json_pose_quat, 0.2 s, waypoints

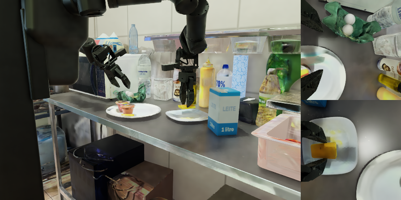R 481 -254 61, 0 0 -100, 45 89 0, 44. L 389 102 100, 54 -7 -84, -6 -100 5, 95. Camera -396 -883 327, 69 69 -22, 71 -71 0
{"right": {"position": [0.481, -0.254, 0.061], "rotation": [0.002, 0.233, 0.973, -0.001], "gripper": 0.044}, "left": {"position": [0.389, 0.102, 0.100], "rotation": [0.032, 0.959, -0.023, 0.280], "gripper": 0.095}}

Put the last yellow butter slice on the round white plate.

{"right": {"position": [0.483, -0.254, 0.063], "rotation": [0.003, 0.234, 0.972, 0.000], "gripper": 0.040}, "left": {"position": [0.405, 0.122, 0.103], "rotation": [0.015, 0.958, 0.058, 0.281], "gripper": 0.094}}
